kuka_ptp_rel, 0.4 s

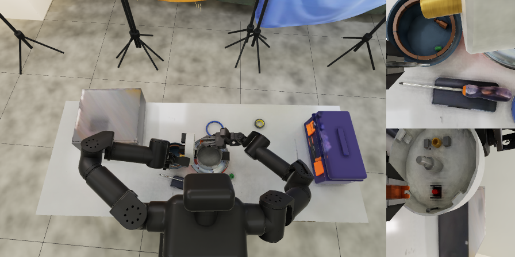R joints -38 -44 66 -91 -36 -1 41, 404 -10 193, 4 93 -38, 100 -3 1, 18. L joints -93 52 -120 -139 43 69 -19, 279 185 158, 3 -1 -100, -99 16 -3, 8. Camera -19 35 1404, 38 1 -92, 3 -100 0

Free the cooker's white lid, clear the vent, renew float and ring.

R: GRIP(0.0)
L: PTP_REL {A1 7.36, A2 -3.60, A3 0.38, A4 -0.03, A5 0.49, A6 2.42, A7 6.91}
L: GRIP(0.0)
